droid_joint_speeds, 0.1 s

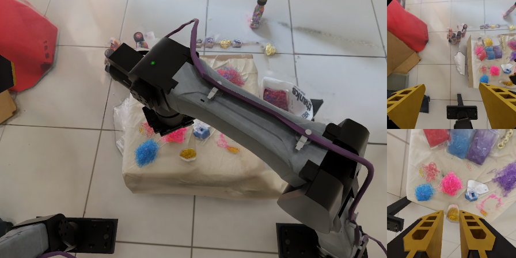R joints 55 130 125 -81 2 30, 263 58 117, 5 2 -100, 42 -91 0, 22. L joints 13 76 98 -82 5 12, 274 356 312, 50 2 -87, 0 -100 -2, 93. Camera 89 1 610, 31 2 -95, 2 -100 -1

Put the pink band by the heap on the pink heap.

[-0.20, -0.58, -0.73, 0.25, 0.06, -0.15, 0.76, 0.00, 0.00, 0.00, 0.00, 0.00, 0.00, 0.00]
